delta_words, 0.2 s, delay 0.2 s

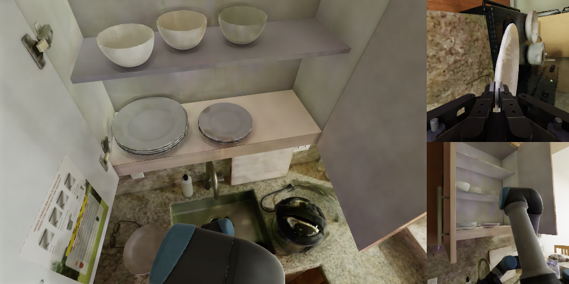R -191 1022 299, -85 52 -7, -52 -85 2, 4. Camera 1455, 0 76 65, 100 0 0

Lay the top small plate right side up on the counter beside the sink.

R left 62 down 135 near 15 tipaway 2 ccw 7 tipleft 1 close 4
